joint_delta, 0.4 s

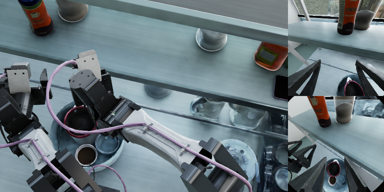R joints 64 104 78 -6 19 20, 279 249 27, 65 57 -50, 60 -79 -12, 43. L joints 56 65 22 22 38 14, 263 411 -12, 92 27 -28, 28 -96 -1, 83. Camera -106 -15 881, 39 10 -92, 24 -97 0

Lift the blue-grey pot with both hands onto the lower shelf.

R553500439427611663499 L514598477482518596488
